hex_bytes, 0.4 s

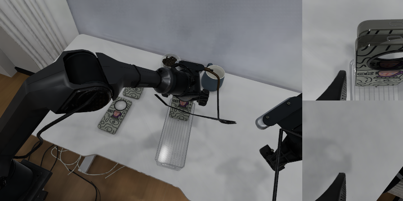R 317 432 171, 22 88 42, 81 -40 43, 98. L 118 569 394, 12 88 46, 96 1 -27, 97. Camera 713, 0 84 54, 100 0 0

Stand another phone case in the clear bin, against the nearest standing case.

80080080080080080000387F6DB67F82E7A9791009
